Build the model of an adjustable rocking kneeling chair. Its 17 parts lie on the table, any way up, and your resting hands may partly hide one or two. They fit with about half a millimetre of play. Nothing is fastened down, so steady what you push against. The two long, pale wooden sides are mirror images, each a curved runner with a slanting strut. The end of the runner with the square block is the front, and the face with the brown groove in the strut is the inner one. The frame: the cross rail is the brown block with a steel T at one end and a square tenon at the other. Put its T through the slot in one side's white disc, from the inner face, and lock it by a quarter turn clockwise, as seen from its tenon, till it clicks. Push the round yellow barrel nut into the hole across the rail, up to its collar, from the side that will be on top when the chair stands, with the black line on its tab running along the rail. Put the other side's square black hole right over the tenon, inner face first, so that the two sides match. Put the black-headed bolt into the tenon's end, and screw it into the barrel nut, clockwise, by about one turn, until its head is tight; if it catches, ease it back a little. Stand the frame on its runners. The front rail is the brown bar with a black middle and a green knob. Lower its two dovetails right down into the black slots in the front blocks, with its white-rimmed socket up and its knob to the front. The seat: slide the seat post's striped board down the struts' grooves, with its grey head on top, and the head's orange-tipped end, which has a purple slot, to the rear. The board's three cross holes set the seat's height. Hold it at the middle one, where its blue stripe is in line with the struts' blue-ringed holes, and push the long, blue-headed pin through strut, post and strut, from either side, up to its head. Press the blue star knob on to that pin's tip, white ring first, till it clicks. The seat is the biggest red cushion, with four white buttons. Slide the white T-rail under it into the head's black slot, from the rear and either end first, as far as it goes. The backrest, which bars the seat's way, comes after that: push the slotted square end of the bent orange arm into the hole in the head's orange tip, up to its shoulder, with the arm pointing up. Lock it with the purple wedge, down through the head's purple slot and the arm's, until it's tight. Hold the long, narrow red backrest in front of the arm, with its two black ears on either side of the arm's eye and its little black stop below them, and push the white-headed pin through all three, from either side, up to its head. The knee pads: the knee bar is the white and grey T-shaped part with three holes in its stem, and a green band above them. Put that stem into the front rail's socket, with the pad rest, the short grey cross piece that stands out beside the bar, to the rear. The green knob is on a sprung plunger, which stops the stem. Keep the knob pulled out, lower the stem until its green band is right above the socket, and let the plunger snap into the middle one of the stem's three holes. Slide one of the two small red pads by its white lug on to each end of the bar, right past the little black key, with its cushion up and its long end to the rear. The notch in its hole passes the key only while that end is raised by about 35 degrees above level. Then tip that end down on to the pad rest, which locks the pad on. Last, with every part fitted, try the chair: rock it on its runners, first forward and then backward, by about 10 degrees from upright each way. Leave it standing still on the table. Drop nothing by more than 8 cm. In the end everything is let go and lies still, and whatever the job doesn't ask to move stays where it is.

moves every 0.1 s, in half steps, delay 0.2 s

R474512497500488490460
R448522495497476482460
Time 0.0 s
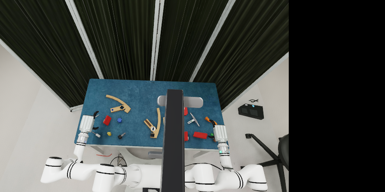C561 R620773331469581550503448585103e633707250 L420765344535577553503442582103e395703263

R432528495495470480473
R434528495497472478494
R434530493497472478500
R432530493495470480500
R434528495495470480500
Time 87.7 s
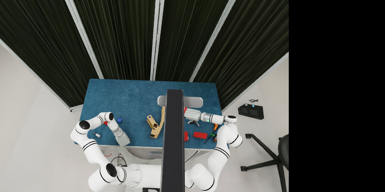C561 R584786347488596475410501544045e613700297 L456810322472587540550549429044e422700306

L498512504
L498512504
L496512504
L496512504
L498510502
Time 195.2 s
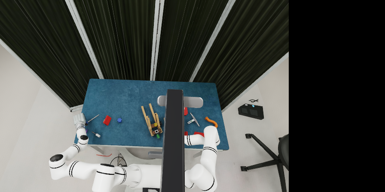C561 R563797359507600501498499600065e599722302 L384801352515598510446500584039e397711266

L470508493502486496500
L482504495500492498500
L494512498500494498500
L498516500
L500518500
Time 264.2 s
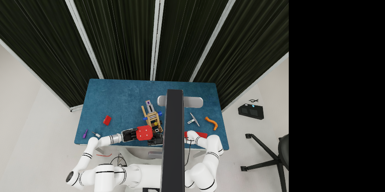C561 R510769319441421518421560507039e607731290 L494763326575437519556576532016e411740251

R526522507515510469500 L503500530498494508490
R526520509511510471500 L505502560495490516490
R522516507509508478500 L505502566497490518490
R522516507511508477500 L507504564499490520490
R522518507511508475500 L507506566497490522490
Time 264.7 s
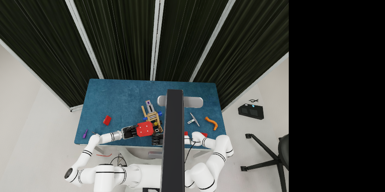C561 R516775319425436515439577521039e616721288 L494763337579445528546583532016e408735258

R520516507511508475500 L507504564499492520490
R520518507511508475500 L507502564499492520490e495468566
R522518507511508475500 L507504568497492520490e501464572
R522516505509506478500 L507500564501494522490
R522516505509508478500 L507500568499492522490
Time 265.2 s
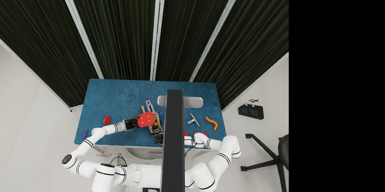C561 R519778320415450514455584530039e620715285 L495765352583459538531590530016e406727273

R522516505511508475500 L509502570497492522490
R520516505511508475500 L509500566499492520490
R520516507511508475500 L509502564499492520490e531474561
R522518505511508475500 L507504568497492522490e539476562
R522516505511506477500 L509500566499492520490
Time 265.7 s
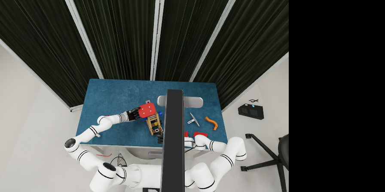C561 R523782322407468516477588541039e624711282 L496766371584478549510596527016e411716292

R522516505511508477500 L513496565497492518490
R522516505511508475500 L509500570495492520490
R520516505509508478500e498500502 L509500566497492520490
R520518505511508473500 L510498534498496510490
R522522503512506467500 L508500506
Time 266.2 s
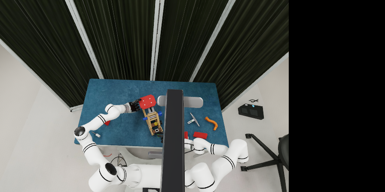C561 R528786323403485520498587550039e624711282 L498766388582493557492597524016e421710304

R522520501506504466500
R520520501502504466500
R520518501494500466500
R520518501486498467500
R520514505484498465500
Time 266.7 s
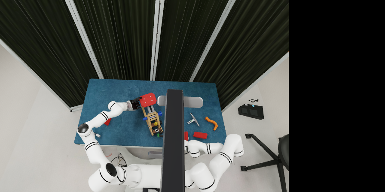C561 R532790324403510523521583552039e617707290 L498767388582493557492597523016e424709306

R520512505482498465500
R520512507480498467500
R520510509480498467500
R520512507482500467500
R518512507482500467500
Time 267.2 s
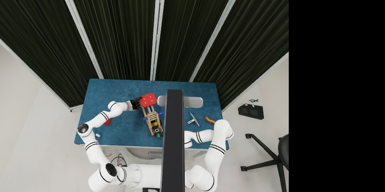C561 R537794324410542515544581539039e600693305 L498767388582494557492597523016e424709306

R518514503480498467500
R516514505480500469500
R506514504487502481500
R496514500496504490500
R494514498
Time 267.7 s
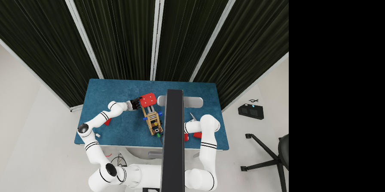C561 R540797326424564506563572528039e584687310 L498767388582493557492597523016e424709306

R494512500498498496500
R496512502
R494512502
R498508500
hold
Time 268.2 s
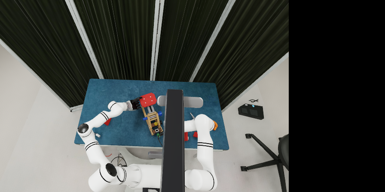C561 R537800325425566505564571528039e579690312 L498767388582493557492597523016e424709306

R504502502
R504502502
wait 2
R492510502
R484518503502502498500
R480518499504500498500
R490512496
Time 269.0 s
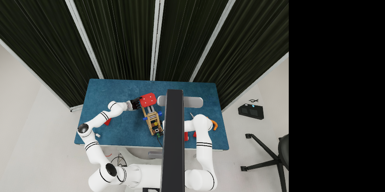C561 R535802326426566507565570528039e577692312 L498767388582493557492597523016e424709306

R492510498
R492510502
R488510501
R488510501
R490510500
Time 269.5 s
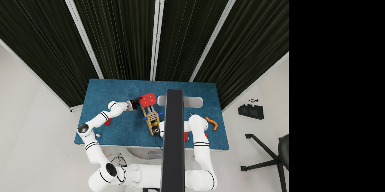C561 R533805326426567507566570529039e573695313 L498767388582493557492597523016e424709306

R492508500
R496504500
hold
R500500500500500500460
R500500500500500500460
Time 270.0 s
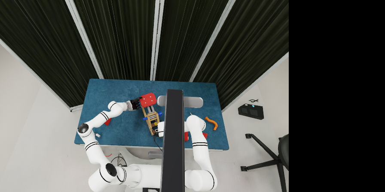C561 R531806326426567507566570529039e571696313 L498767388582493557492597523016e424709306

R500500500500500500485
R500500500500500500488
R500500500500500500488
R500500500500500500488
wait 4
L502502496
L504506490
L505508486498502502490
L505508488
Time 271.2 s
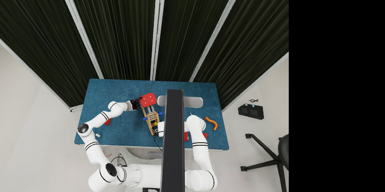C561 R531806326426567507566570529018e571696313 L499767387582493557492597523016e423709306

L504506490
L502502494
hold
hold
hold
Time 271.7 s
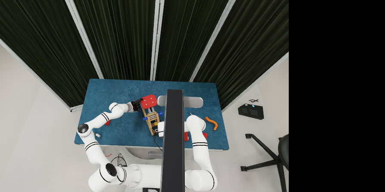C561 R531806326426567507566570529018e571696313 L500768385582494556491597523016e423709306

L498502496500500502490
L500502490
L502504490
L500504492
L500504492
L501504488
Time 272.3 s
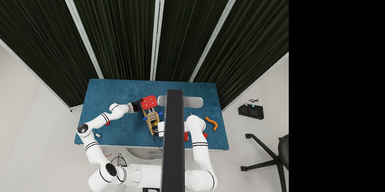C561 R531806326426567507566570529018e571696313 L500768383582495556491597523016e423709306

L503504488
L503504488
L502504490
L501504488
L503504488
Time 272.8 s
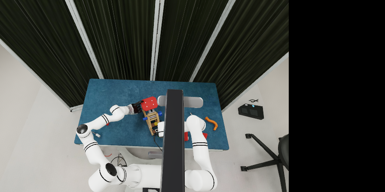C561 R531806326426567507566570529018e571696313 L501769381583495556491597523016e422709305

L504504490
L502504490
L503504486
L503504488
L501504488
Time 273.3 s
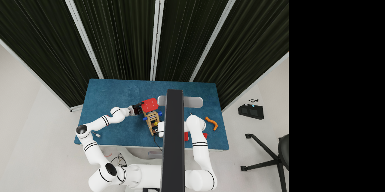C561 R531806326426567507566570529018e571696313 L502770377582495556491597523016e421710304

L501506488
L503506488
L503506488
L503506486
L503504488
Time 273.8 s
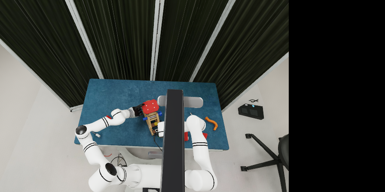C561 R531806326426567507566570529018e571696313 L503771375582495556491597523016e420710304

L503504488
L503506488
L503506488
L504504490
L502504490
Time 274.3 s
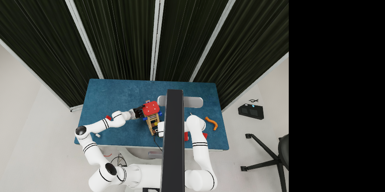C561 R531806326426567507566570529018e571696313 L504771372582495556491597523016e420711303

L502504492
L502504492
L502504494
L502504496
L502504496
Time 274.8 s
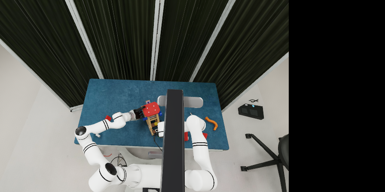C561 R531806326426567507566570529018e571696313 L504771371582495556490597523016e420712303

L500504496
L500504496
L500504496
L502504496
L502504496
L502502496
L500502496
L500502496
L502504496
L502504498
L500502498
L500502496
L500502496
L502502496
L502504498
L500502498
L500502496
L500502496
L502502496
L502502498
L502504498
L500504498
R500498498500502500490 L504502498500502502490
R500498498500504500490 L506500498500504502490
R500498496500508500490 L514502499498510500490
R500498494500512500490 L518502501498512500490
R500498494500514500490 L522502501498512500490
